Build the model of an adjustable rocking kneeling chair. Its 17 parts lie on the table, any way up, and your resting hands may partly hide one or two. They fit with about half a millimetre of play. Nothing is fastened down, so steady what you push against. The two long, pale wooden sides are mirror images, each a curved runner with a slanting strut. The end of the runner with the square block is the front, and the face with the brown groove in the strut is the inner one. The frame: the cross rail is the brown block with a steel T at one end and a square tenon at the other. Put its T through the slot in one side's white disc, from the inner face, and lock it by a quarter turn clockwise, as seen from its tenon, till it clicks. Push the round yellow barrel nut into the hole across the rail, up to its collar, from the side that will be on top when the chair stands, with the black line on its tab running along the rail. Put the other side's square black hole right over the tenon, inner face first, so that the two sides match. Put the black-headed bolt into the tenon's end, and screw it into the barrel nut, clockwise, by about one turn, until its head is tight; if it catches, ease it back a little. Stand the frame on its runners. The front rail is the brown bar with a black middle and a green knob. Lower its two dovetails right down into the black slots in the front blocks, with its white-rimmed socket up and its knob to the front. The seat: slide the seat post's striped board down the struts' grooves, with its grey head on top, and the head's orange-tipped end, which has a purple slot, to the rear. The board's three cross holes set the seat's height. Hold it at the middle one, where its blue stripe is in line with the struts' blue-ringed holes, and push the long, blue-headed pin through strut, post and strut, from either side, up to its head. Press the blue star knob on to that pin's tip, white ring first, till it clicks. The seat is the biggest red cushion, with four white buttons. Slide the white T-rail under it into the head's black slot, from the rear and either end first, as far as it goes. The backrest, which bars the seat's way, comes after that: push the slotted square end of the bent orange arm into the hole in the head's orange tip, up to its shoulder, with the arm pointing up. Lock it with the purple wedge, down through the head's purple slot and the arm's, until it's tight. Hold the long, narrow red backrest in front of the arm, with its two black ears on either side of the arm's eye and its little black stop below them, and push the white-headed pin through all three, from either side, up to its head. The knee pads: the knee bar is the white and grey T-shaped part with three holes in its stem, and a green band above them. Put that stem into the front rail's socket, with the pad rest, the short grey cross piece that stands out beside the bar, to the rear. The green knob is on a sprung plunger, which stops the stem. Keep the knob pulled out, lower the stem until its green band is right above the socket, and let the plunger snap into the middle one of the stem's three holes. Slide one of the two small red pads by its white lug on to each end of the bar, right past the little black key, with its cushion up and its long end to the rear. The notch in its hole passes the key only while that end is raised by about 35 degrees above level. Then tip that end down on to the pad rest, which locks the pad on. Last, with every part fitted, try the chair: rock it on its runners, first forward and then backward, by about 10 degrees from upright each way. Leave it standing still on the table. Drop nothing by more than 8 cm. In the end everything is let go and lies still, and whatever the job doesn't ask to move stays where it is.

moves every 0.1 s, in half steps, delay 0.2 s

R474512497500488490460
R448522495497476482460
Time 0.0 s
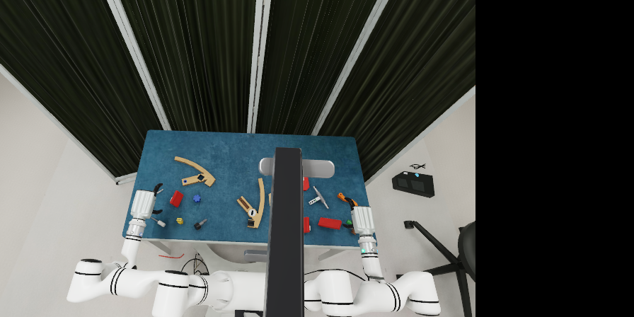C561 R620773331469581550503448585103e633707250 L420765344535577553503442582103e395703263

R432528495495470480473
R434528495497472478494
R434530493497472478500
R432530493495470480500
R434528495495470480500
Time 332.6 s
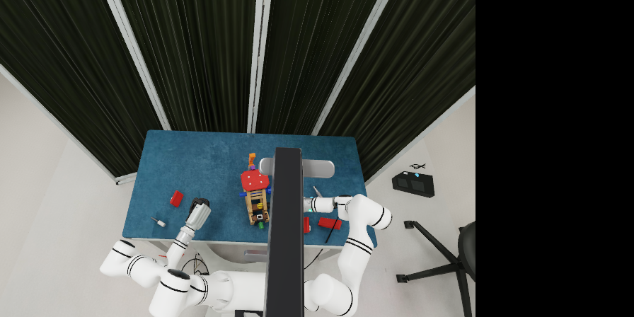C561 R555793333507598479403512523064e603686302 L454781341465553577576469556036e406726278

R529506519502526496500 L447538471490482504500
R527504519504524496500 L448540468488482507500
R527506517504524496500 L448540468486480507500
R527506519504526494500 L450544468484480507500
R527502517502526494500 L450544468484482509500
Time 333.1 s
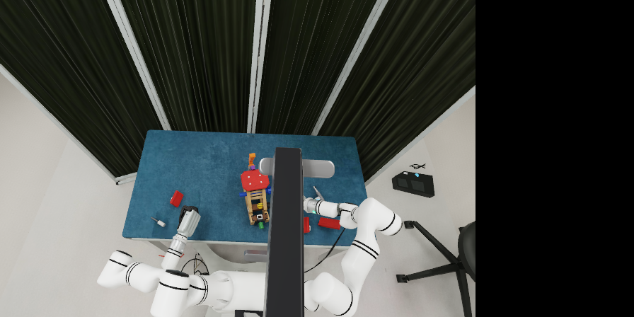C561 R564795338508598481412516544064e608685298 L440791334451558565568478570036e405728270

R527498515502526496500 L450544468484482509500
R529496515504526496500 L450544468486480509500
R527492513504526496500 L450544468486480509500
R527488511502526494500 L450544468486482507500
R527486511502526494500 L451544470486482509500
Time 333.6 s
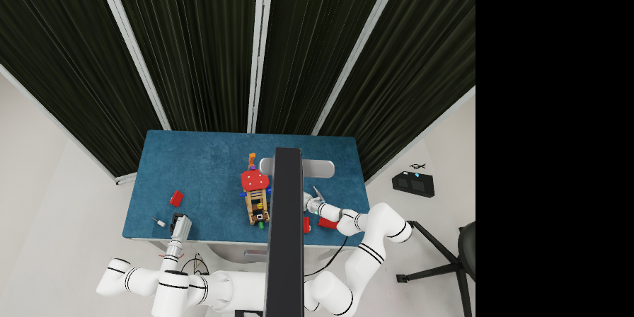C561 R572796342512598483424520562064e613684294 L428802326437561548556493583036e405730265

R533482510504532494500 L471526483492488504500
R539476512506536492500 L492508496
R543472514506540490500
R543472516507538488500
R523482511506522494500
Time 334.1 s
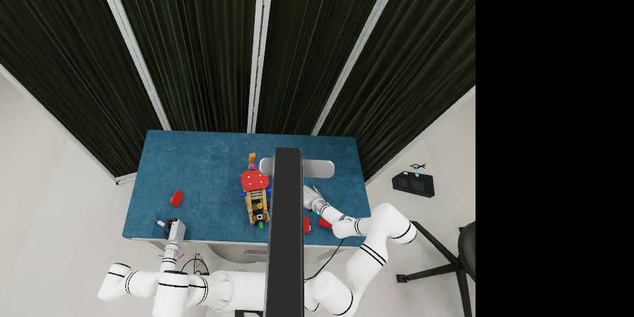C561 R583792344517597483447524581064e611679293 L421808322432562539549500587036e405731262

R520486509504518496500
R522486507504520494500
R522484509504520492500
R510490506502512496500
R508490504504510496500
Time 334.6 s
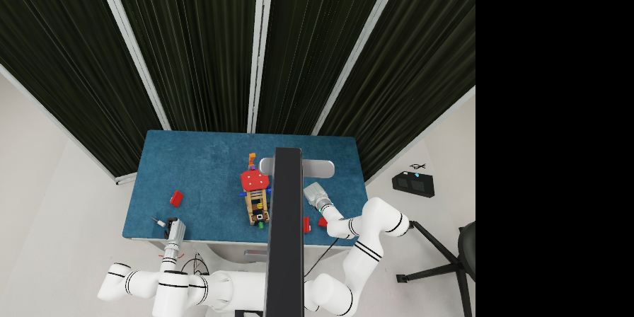C561 R592789347521596482467524591064e605675297 L421808322432562539549500587036e405731262

R508490504504512496500
R506492504502512498500
R506492504502510498500
R506492504502508496500
R506492504502508496500
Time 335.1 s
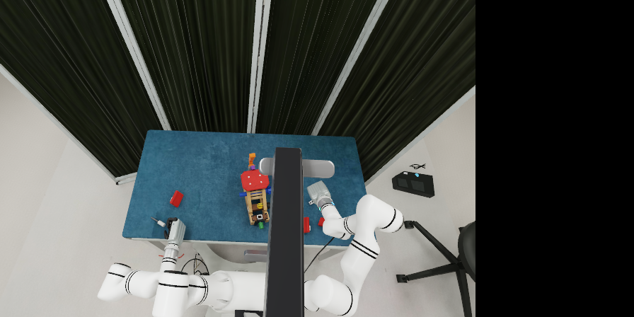C561 R595787348523596482477523594064e601674299 L421808322432562539549500587036e405732262

R504494502502506498500
hold
R494498500
R492498500
R494498502
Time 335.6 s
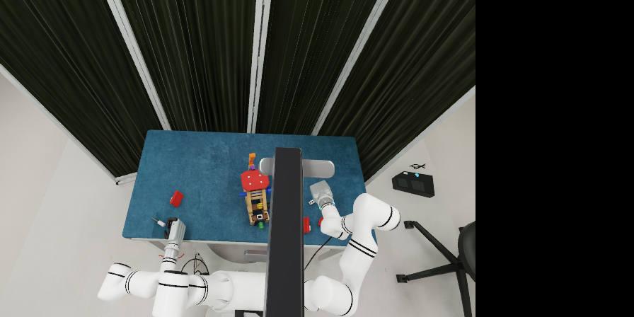C561 R597786348524595482481523595064e600674299 L421808322432562539549500587036e405732262

R494500500
R494498502
R494498502
R494498502
R494498502
R494498502
R494498502
R494498502
R494498502
R496498500
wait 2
R514492501504516494500
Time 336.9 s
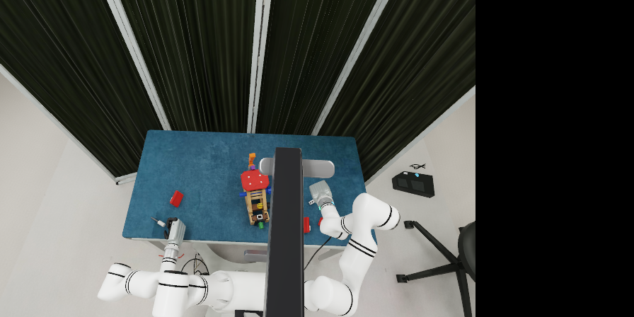C561 R596786348524595482481523595064e597674301 L421808322432562539549500587036e405732262

R528484499505530488500
R525494489507534484500
R521506479507534484500
R508528468509532484500
R504538464511532481500
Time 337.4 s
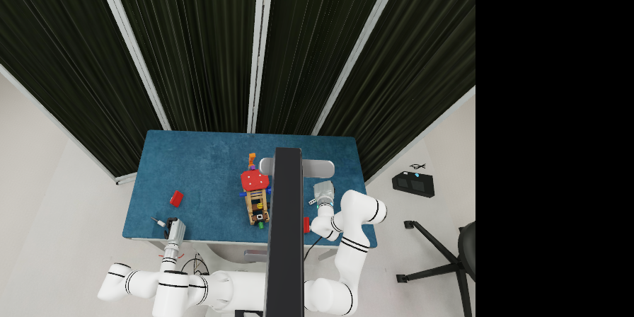C561 R602785346529594480505519598064e589679305 L421808322432562539549500587036e405732262

R500548458509530480500
R500546458509532480500
R497530472506518490500
R497526478506516492500
R503524480507520488500
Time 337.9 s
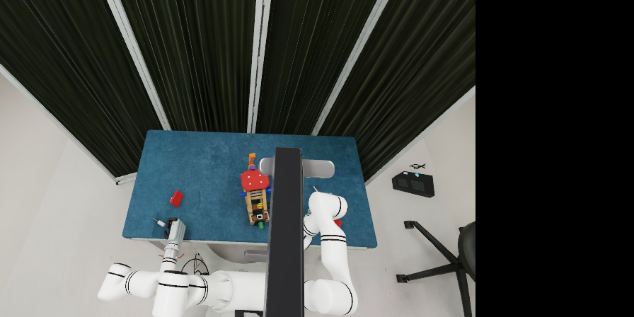C561 R603794337537590479532508594064e575699313 L421808322432562539549500587036e405732262

R501532470506520490500
R501520482504510494500
R504516490
R508516494502504498500
R510516492
